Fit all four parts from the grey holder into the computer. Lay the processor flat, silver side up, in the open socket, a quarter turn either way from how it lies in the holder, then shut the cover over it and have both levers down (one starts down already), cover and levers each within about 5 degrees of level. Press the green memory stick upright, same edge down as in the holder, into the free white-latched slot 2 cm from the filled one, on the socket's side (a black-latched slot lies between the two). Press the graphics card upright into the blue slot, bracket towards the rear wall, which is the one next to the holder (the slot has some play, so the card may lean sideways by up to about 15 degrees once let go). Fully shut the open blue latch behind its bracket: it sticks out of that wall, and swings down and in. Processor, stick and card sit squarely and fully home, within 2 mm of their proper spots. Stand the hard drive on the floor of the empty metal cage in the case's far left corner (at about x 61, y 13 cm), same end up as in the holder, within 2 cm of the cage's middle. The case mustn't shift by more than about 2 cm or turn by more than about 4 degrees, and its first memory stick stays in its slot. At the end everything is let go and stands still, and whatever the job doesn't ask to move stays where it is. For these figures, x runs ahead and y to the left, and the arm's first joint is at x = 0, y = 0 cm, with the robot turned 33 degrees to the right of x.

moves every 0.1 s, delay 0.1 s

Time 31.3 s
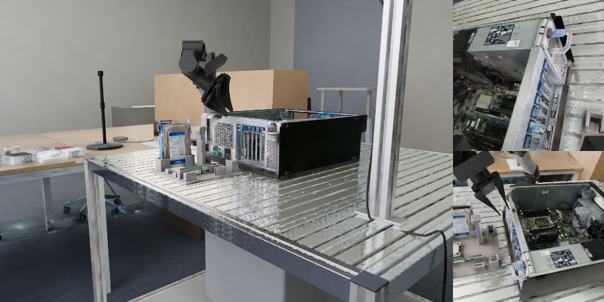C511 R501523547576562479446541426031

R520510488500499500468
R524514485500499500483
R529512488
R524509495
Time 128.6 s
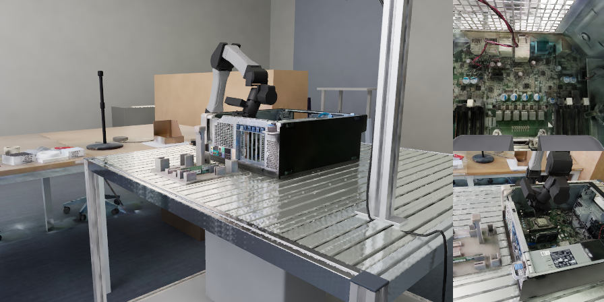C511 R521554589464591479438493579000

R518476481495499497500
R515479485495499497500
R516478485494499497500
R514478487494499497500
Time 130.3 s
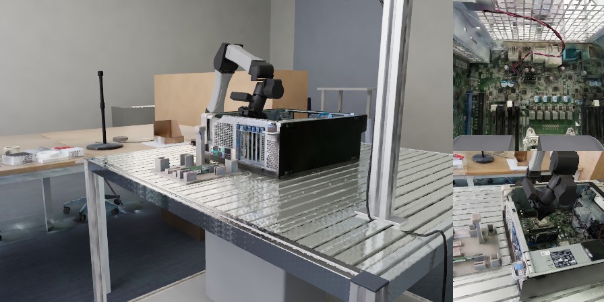C511 R526550582465591477438496578000

R504493498497500498500
R504493498497500498500
R504493498497500498500
R503494498498501498500
R502495497498501498500
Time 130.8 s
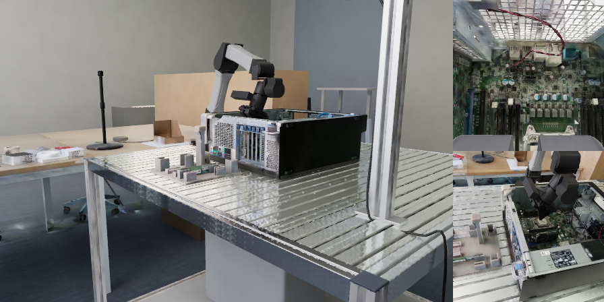C511 R526549582465591476437496578000

R502497496498501498500
R502497497
R501497497
R501498497
R501498497
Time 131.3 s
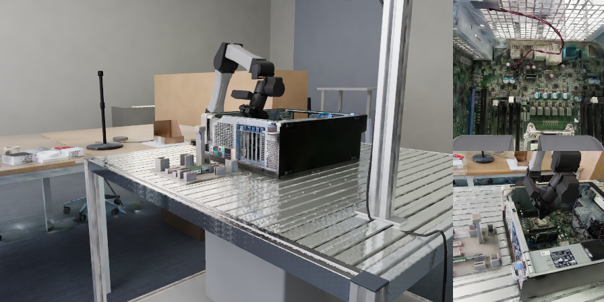C511 R527548582466591476437497578000

R500499497
R500499496
R500499497
R500499497
R500499497
R500499496
R500499497
R501503495
R502506494
R500509493498502499500
R499513492498502499500
R499513492498502499500
R499514492
R499515493
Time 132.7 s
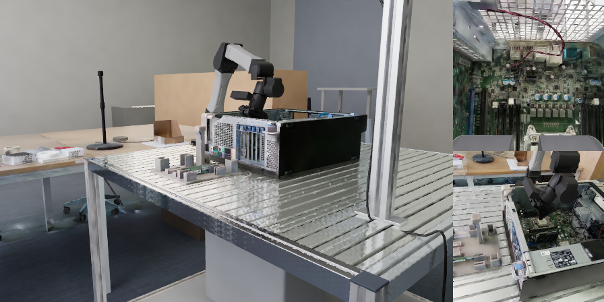C511 R526549582466591476437497578000

R499516493
R500517493
R500517494
R500517494
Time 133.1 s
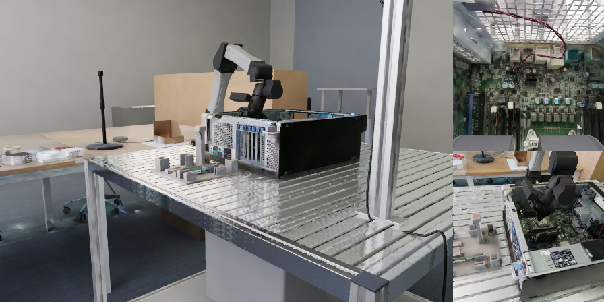C511 R525551581466591476437498578000

R501515495
R502514495
R502513495
R502513496
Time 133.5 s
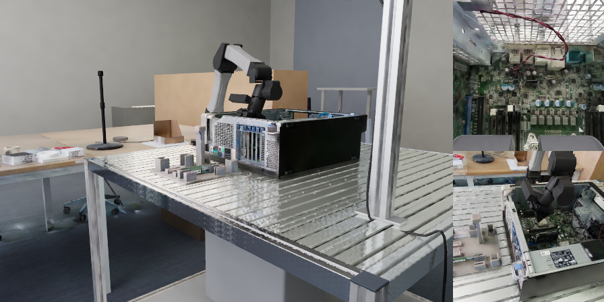C511 R525552581466591475437498578000

R503513496
R503512496
R503512496
R503512496
R503512496
R503512496
R503512496
R503512496
R503512496
R503515495
R504518494
R504521493
R504523493
R504524493
R505525494
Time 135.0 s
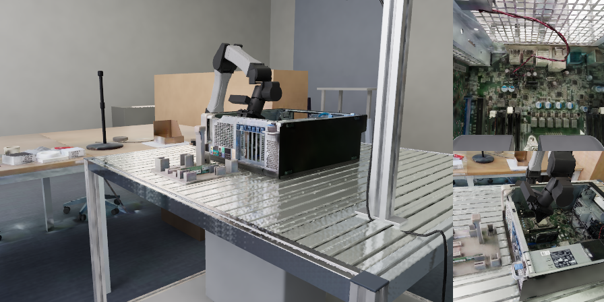C511 R524553581466590475437498578000

R505526494
R505527495
R505525495
R506523496
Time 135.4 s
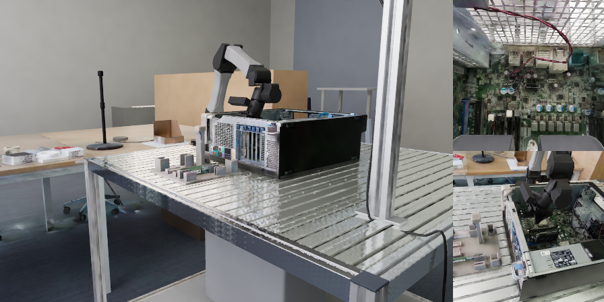C511 R524555580465590474437498578000

R507521496
R507521496
R507521496
R507521496
R507521496
R507521496
R507521496
R507521496
R507520496
R507520496
R507520496
R500500500500500500500
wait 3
R498499501
R495497504501501499500
R497490507
R498486509501501499500
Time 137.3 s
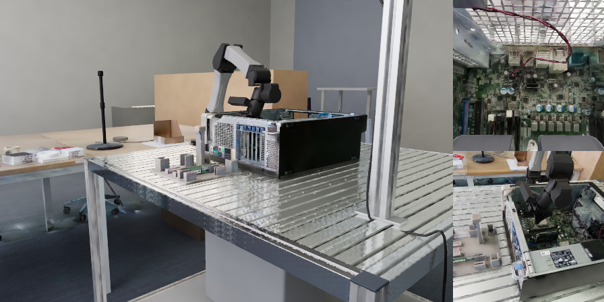C511 R524554580466590474437499578000

R500479510
R502474512
R505476512503499502500
R506483513505498504500
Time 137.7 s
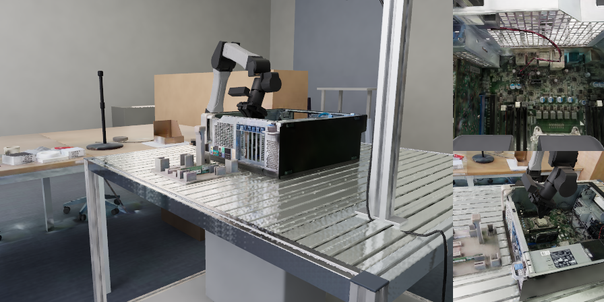C511 R527544580470591470439506579000

R504498511506498505500
R502509509507499505500
R499519510508499506500
R497523510509498507500
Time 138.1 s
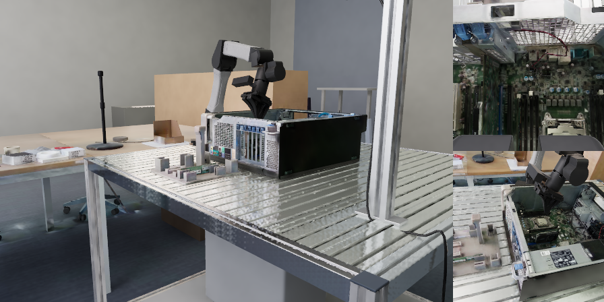C511 R531536580473590467439511579000

R495528511510498508500
R493531511511498508500
R492532511511498508500
R492530511510498508500
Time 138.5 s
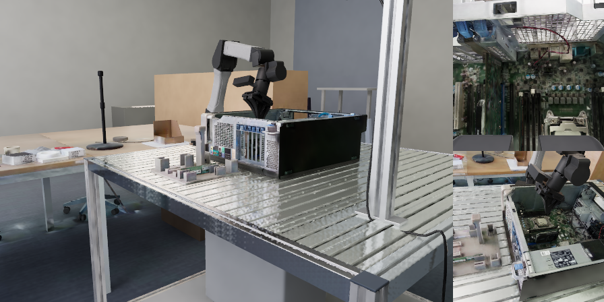C511 R532536580473590467440511579000

R491529512510498508500
R491529513511498509500
R490529514511497509500
R490529514511497509500
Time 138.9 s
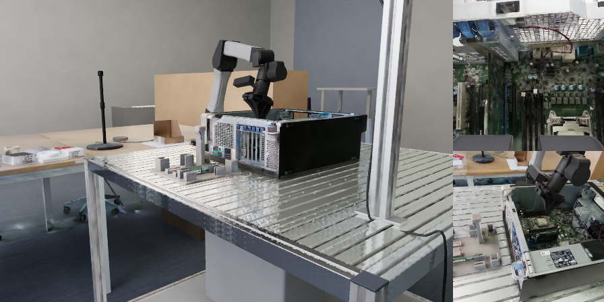C511 R533537579473590466440512579000

R490525513510497508500
R491518511508498506500
R494510507504498504500
R497503503
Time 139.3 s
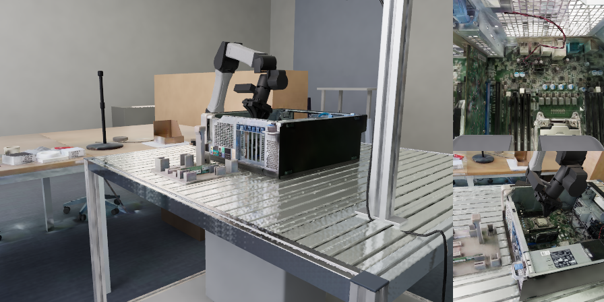C511 R531543582468591474439502579000

R498501501
hold
hold
R496504499
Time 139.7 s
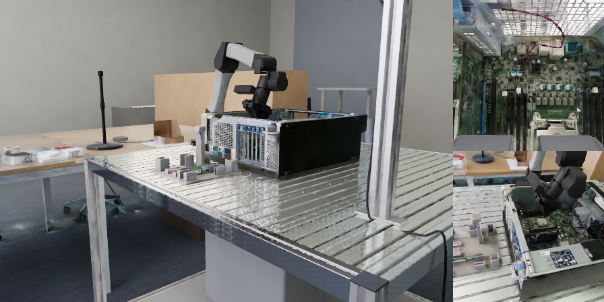C511 R530544583467591474438500578000

R493509498500501501500
R492511497
R492510494
R492511493
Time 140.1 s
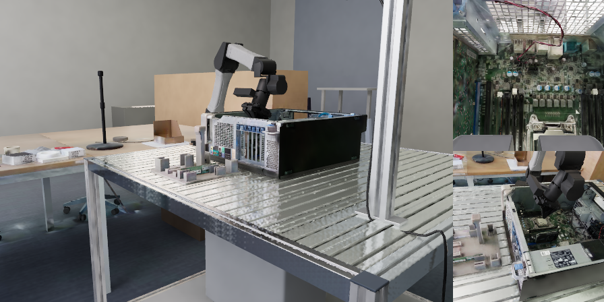C511 R529547583467591475437498578000

R490511492
R490511492
R491510493
R493509494
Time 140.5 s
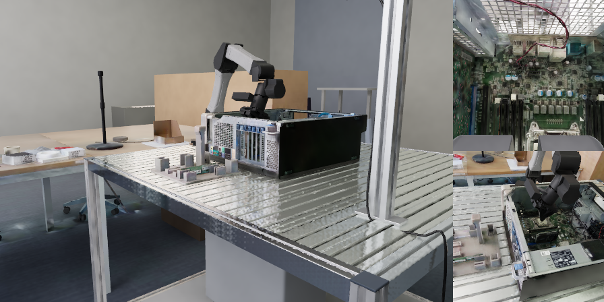C511 R528551582467591474437499578000

R493509494
R493510494
R493510494
R494509495
